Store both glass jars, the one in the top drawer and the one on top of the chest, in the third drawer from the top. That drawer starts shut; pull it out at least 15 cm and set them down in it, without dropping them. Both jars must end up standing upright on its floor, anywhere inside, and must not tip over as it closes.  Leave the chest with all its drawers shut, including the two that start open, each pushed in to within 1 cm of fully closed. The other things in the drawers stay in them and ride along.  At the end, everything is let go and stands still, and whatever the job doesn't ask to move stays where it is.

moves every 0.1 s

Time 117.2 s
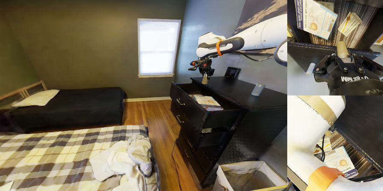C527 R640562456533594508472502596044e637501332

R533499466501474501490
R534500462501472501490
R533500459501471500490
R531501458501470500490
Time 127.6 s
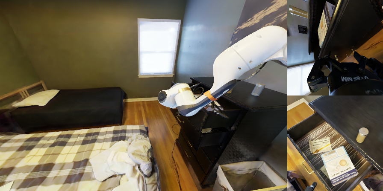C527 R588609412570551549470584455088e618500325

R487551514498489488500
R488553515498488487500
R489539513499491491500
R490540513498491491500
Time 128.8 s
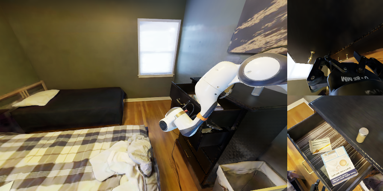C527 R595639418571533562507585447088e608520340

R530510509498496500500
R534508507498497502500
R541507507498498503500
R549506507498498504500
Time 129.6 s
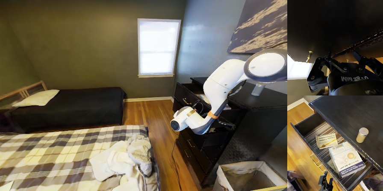C527 R613640422569533564509584446088e615515340

R564504505
R556504504
R558503504
R559503504
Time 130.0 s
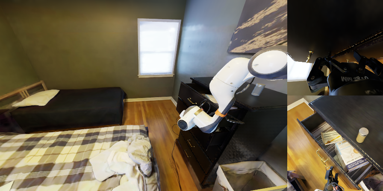C527 R626640424569533564510584446088e620513340

R561503504
R552503503
R555503503
R557502503
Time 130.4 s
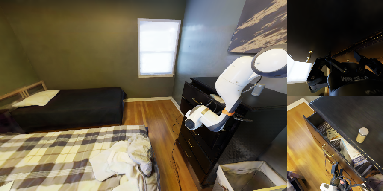C527 R638640426569533564510584446088e625511340

R560502504
R552502503
R553502503
R551502502
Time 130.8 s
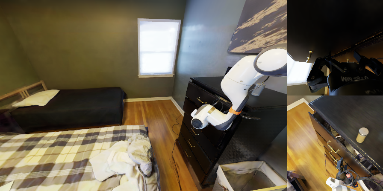C527 R650640427569533564510584446088e629510340

R548502502
R544502501
R539502501
R530502500
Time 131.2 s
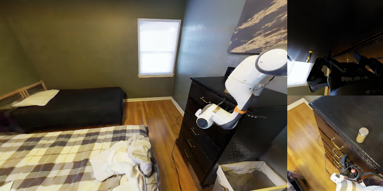C527 R658641428569534564509584446088e632510341

R526501499
R529501499
R532501499
R535501500
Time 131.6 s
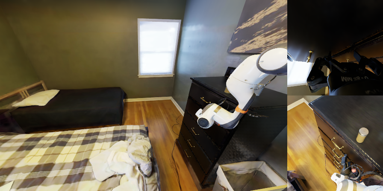C527 R658641428568535565508584446088e633509340

R538501500
R541501500
R542501500
R542501500500503499500
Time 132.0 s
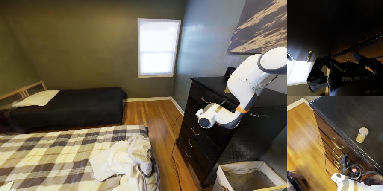C527 R658641428566536566508584447088e633508340

R542501500500503499500
R542501500500503498500
R542501500500503498500
R542501501500504498500
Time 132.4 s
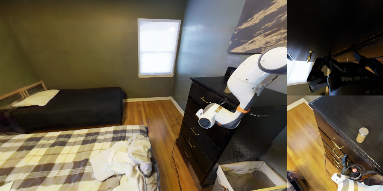C527 R658641428566536566508584447088e633508340

R542501501500504498500
R542501501500504498500
R542501501500504498500
R532503499500504498500
R522505498500504498500
R507508496500504498500
R493512494500504498500
R479515492499503498500
R465522492499502500500
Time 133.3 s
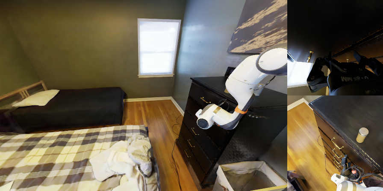C527 R657641427569533564508585448088e631510340

R453528495500501502500
R448531497501501503500
R459528499500501503500
R467537501503503506500
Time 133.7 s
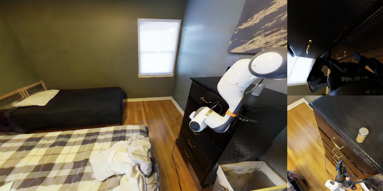C527 R644645425569533564507585448088e626514343

R474545503505505510500
R476554504508506512500
R480547503506505510500
R482551504507506510460
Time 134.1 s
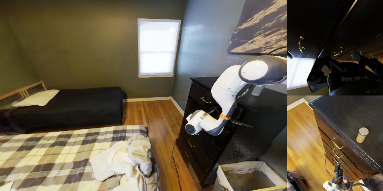C527 R640655426569535563498588453086e623521348

R483554505508507512460
R483558506510507514460
R485550505508506511460
R485553505508506512466
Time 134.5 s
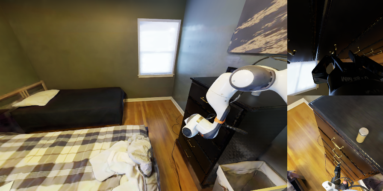C527 R638666427570536562487591461049e622531352

R484555506509506513476
R483559507510507514486
R484551506508505512500
R483554506508505512500
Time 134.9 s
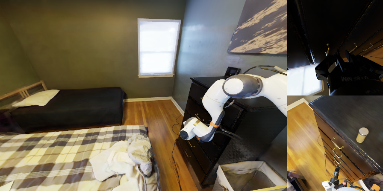C527 R636678429570538560476592470030e620541356

R483556506509506513500
R482560507510506514500
R483552506508504512500
R486555508508504512500
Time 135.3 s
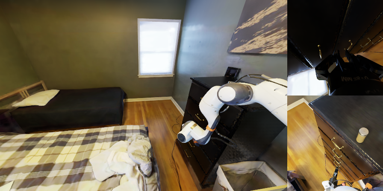C527 R634689430570539559466592480030e619552358

R488557510509504513500
R489562513509505514500
R489553510507503512500
R499551515505502510500
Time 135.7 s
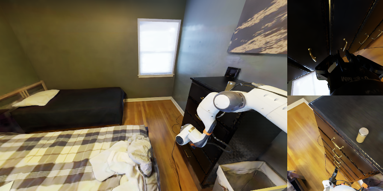C527 R633700433570540559458590490030e619563359

R508549521503501509500
R516549527503501508500
R514542522502501507500
R516540521501500506500
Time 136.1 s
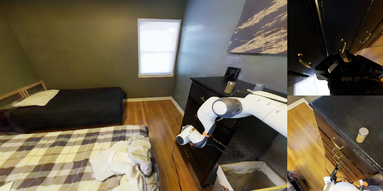C527 R639707439570540559455589494030e622572359

R515537520500499506500
R514534520499498505500
R513532518499498504500
R508529513498497503500
